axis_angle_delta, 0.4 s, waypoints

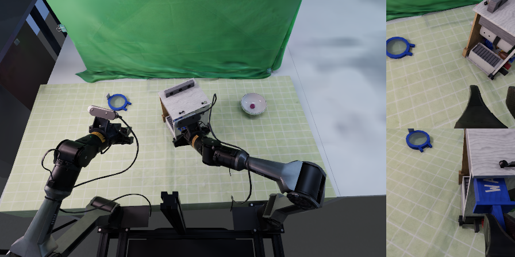R 272 21 199, 68 39 -62, 49 -87 -2, 8. L 226 222 288, 69 -25 -68, -31 -95 4, 32. Camera -136 -10 934, 49 0 -87, 1 -100 0

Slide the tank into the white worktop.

right position: 1.8 1.1 0.1; rotation: 0.76 -0.64 0.07 0.7; gripper: 0.0
left position: 0.0 0.0 0.0; rotation: 0.96 -0.13 0.26 0.1
